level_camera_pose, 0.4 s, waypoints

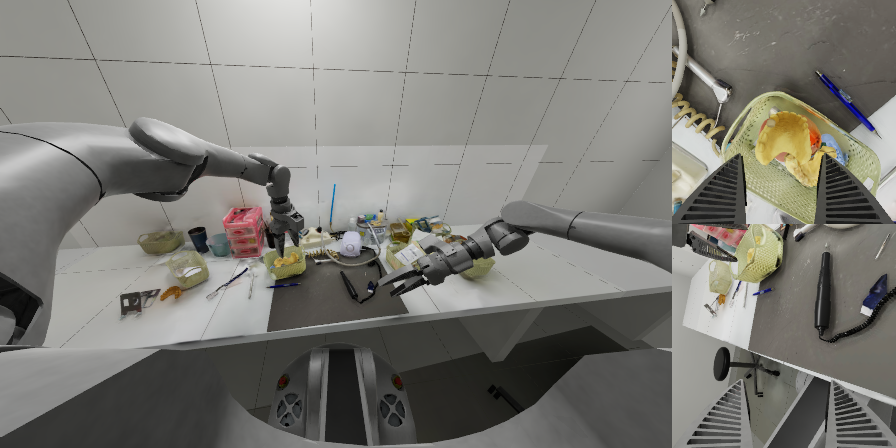R 168 451 428, -81 59 0, 57 78 25, 80. L -199 474 663, -1 99 14, -58 11 -81, 76. Base. Camera 591, 0 47 89, 100 -1 0
R542613357419559500557578525080 L450618416499599514442511419076 B500500500

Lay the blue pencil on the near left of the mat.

R542613357419559500557578525082 L451615404497598518461516409050
